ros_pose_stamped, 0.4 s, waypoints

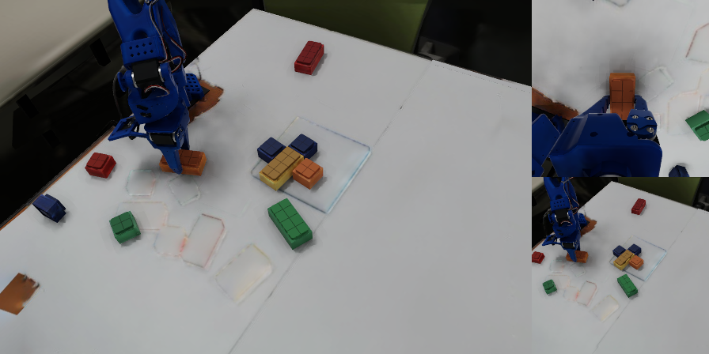R 103 -97 22, 1 2 -100, 45 -89 -2, 30. Camera 515 -321 536, -44 41 -80, 78 62 -11
pose: {position: {x: 0.1031, y: -0.0967, z: 0.0220}, orientation: {x: -0.973, y: -0.232, z: -0.008, w: 0.010}}
gripper: {position: 0.0303}

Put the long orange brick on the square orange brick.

pose: {position: {x: 0.2188, y: -0.0529, z: 0.0612}, orientation: {x: -0.997, y: -0.057, z: -0.045, w: -0.003}}
gripper: {position: 0.0000}
